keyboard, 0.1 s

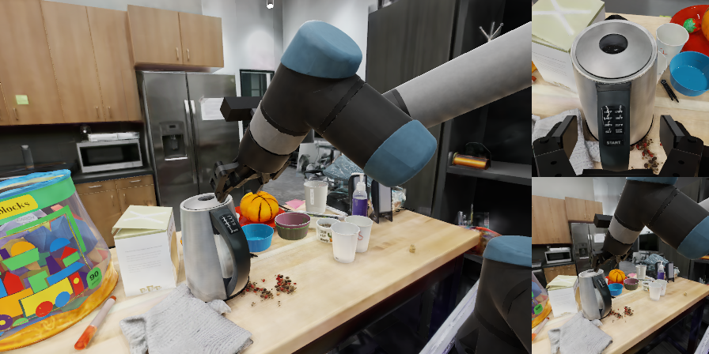R -56 144 465, -42 71 57, 80 0 60, 64. Camera 418, -1 25 97, 100 4 0

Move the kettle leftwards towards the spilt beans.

esc
